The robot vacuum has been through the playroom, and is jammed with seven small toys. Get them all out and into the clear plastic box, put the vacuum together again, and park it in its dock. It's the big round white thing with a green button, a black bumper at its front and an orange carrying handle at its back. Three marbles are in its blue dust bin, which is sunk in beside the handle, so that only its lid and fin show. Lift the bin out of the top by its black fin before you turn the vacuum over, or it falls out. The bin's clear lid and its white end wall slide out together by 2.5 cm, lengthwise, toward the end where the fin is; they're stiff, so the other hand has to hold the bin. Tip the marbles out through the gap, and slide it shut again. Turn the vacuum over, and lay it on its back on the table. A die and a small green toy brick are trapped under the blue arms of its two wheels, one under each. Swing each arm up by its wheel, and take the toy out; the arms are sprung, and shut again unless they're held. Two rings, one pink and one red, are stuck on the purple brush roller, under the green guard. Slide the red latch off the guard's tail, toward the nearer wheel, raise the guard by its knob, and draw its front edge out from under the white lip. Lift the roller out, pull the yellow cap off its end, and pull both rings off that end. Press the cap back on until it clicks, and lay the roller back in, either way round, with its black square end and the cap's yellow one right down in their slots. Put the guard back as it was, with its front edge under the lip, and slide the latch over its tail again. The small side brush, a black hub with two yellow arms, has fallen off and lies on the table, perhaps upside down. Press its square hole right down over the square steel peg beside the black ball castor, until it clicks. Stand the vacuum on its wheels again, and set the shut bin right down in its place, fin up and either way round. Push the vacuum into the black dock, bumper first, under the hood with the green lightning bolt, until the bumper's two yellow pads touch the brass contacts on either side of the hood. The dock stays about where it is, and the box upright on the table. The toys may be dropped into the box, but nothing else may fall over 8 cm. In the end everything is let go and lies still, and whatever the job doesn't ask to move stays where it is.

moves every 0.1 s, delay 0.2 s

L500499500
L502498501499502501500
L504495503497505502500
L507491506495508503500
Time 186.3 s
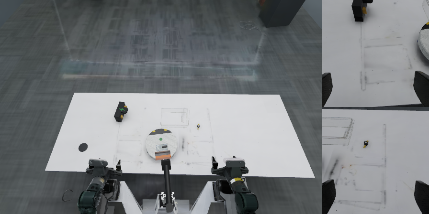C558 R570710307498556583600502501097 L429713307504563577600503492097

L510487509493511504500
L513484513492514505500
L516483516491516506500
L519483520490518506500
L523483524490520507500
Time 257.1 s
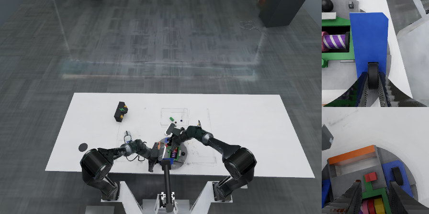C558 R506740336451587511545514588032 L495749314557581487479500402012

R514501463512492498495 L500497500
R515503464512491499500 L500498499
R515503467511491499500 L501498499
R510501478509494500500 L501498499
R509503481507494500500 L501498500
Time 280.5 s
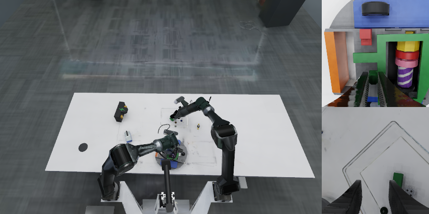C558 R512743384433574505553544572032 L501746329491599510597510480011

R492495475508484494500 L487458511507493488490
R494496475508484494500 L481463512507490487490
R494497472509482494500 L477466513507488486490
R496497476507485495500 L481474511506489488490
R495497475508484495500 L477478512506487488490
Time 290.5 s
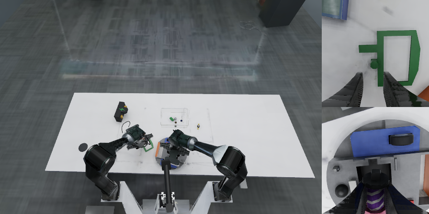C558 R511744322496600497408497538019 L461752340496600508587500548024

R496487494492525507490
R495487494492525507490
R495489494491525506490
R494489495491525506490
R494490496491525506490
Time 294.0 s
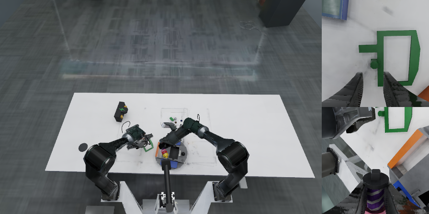C558 R493732330435571475568570522020 L461752340496600508587500548024

R493494516483520503490
R494494517483520502490
R494494517483519502490
R494495518483519503490
R494495518483519503490
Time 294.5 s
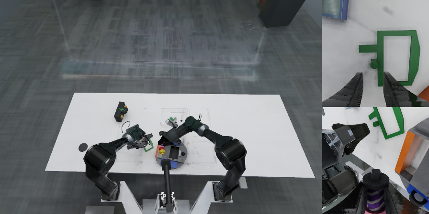C558 R492732335428565477569571486020 L461752340496600508587500548024

R495495518482519503490
R496495519482519503490
R496496520482519503490
R496496520482519503490
R497496519483518503490 L503485502501503495508
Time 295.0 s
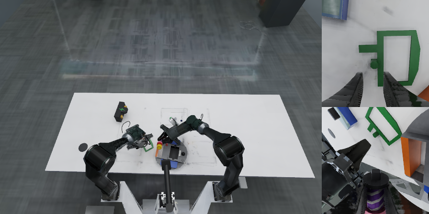C558 R491733340422559481560564453020 L461752340496600508587500548024

R497496519484517503490 L506471504502506490508
R498495516488513503490 L506468504502507490500
R498496516488513503490 L508466506503508489506
R499497517487514504490 L511464507504509488506
R499496516488512504490 L510470507504509490500
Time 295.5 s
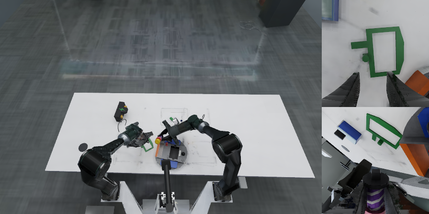C558 R491735346418555485547552429020 L464743342507599511590489542034

R499498517487512503490 L512468509505510490506
R499499517486513503490 L513466510506510489506
R499497514488511503490 L511470509505509491500
R500497515488512504490 L513468509506510491505
R500498517487513504490 L515465510507511491505
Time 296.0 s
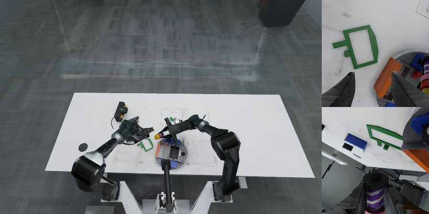C558 R491737350415551490534538414020 L469730345524596515592473528042

R500499516488511504490 L513470509507509492500
R500499515488511503490 L513471509507509492505
R500498514489510503490 L512475509506508493500
R500497514490510503490 L511476509506508494500
R500496513492509503490 L509478508505506494500
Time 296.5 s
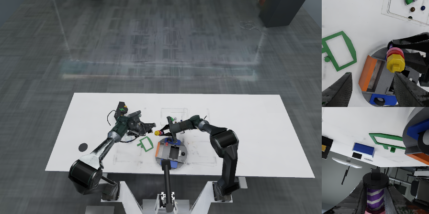C558 R492739354413548493520524405019 L476718348536591519591461513051

R500495511495506503490 L505486506503504496500
R499494508498504503490 L505495505502502498500
R499493506500502503490 L506502505502502499500
R499492505500502503490 L506505506
R499493505 L507507507502501499500
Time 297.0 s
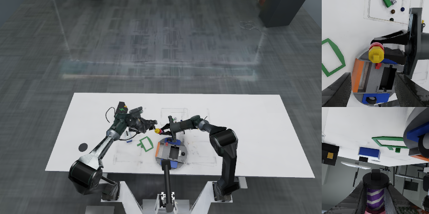C558 R492740357412547496514517402019 L478713350542589520590456506051

R500493505 L508509507
R500494504 L508509506501501498500
R499495502 L508510506
R499496500 L505509504
R499497499 L503508502
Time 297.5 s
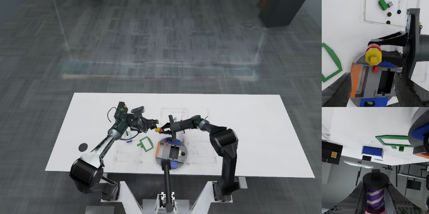C558 R493739358411546498511517402019 L481714352544587522589454504051

R499498499 L501507501
L501507501
L501507501
L501507501
L501506501
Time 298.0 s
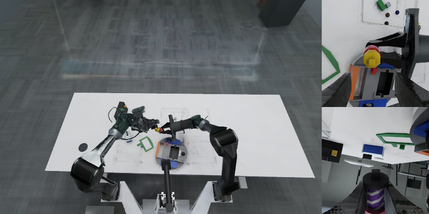C558 R492739358411545497511517402019 L482715353544587522589454503051

L500504500
hold
hold
hold
hold
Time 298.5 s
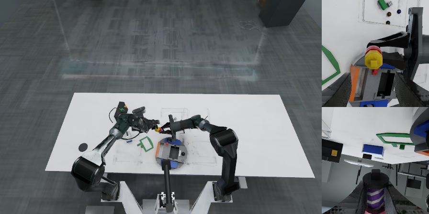C558 R492739358411545497511517402019 L482717353544587521589454504051

L505509503
L510518506500501501500
L513525508
L514528508
L511523507
L509517505
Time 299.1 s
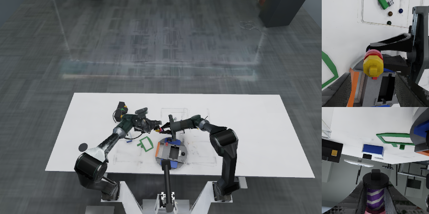C558 R492739358411545497511517402019 L485724354543588520589455503051

L505509503
L503503502
hold
hold
hold
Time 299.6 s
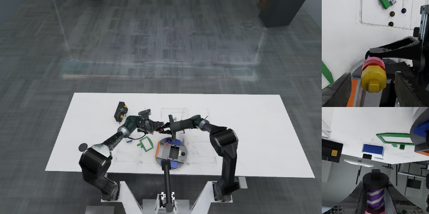C558 R492739358411545497511517402019 L488728356543588521589455503051

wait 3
L500500500501501500460
L500500500501501500460
L500500500501500500463
L500500500500500500474
L500500499500500500474
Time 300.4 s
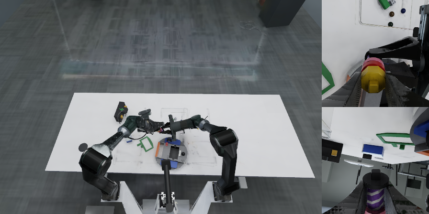C558 R492739358411545497511517402019 L488728356544588521589455502028

L500500499500500500474
L497495498
L494491497
L492487496
L491484495
L486473492
R502503503 L481462491
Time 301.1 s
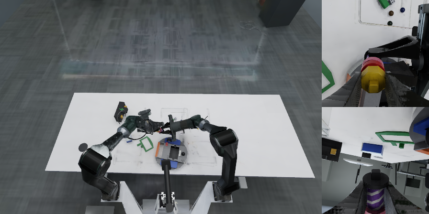C558 R492738357410544496513517402019 L487727355544588520589455502028

R503504503 L477478502499498504490
R502503502 L476500515497497508490
R501502500 L474519525496496511490
L480519520496497509490
L480523518495497510490
